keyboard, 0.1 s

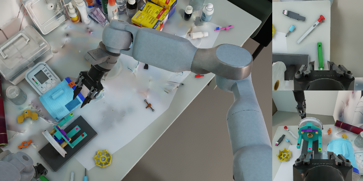R -203 1108 373, -51 72 -48, -69 0 73, 40. L -336 1201 119, -3 100 3, -69 1 -72, 38. Camera 1280, 0 94 35, 100 0 0

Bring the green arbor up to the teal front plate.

L> f4 s2 q1
